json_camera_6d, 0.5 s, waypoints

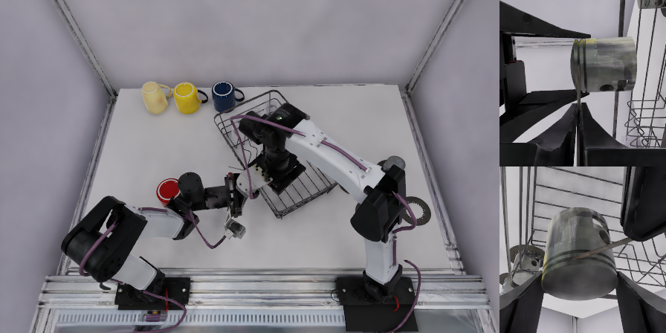R 92 11 875, 2 48 88, -71 -61 35, 59. L 24 35 864, 99 -12 5, 2 48 88, 1. Camera 954, -3 -51 -86
{"right": {"position": [0.092, 0.011, 0.875], "rotation": [-0.708, 0.627, -0.326, -0.706, -0.615, 0.351], "gripper": 0.059}, "left": {"position": [0.024, 0.035, 0.864], "rotation": [0.129, 0.870, -0.476, 0.016, 0.478, 0.878], "gripper": 0.001}}

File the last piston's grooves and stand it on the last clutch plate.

{"right": {"position": [0.095, 0.017, 0.872], "rotation": [-0.636, 0.680, -0.366, -0.771, -0.533, 0.349], "gripper": 0.018}, "left": {"position": [0.016, 0.025, 0.870], "rotation": [0.184, 0.862, -0.473, 0.014, 0.479, 0.878], "gripper": 0.000}}
